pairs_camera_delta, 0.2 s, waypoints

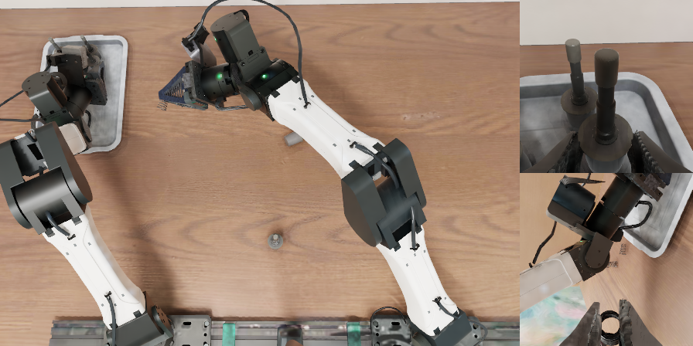R -170 -142 796, -92 16 37, 38 4 92, 14. L -377 -241 980, 11 -78 61, 99 9 -7, 26. Camera 888, -2 -32 -95

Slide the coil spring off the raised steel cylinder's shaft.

R: position x=-1 y=+0 z=+4 rotation rx=+0.1 ry=+0.3 rz=+0.0 grip=-14 | L: position x=-3 y=-1 z=-1 rotation rx=+0.5 ry=-0.9 rz=-0.4 grip=-26
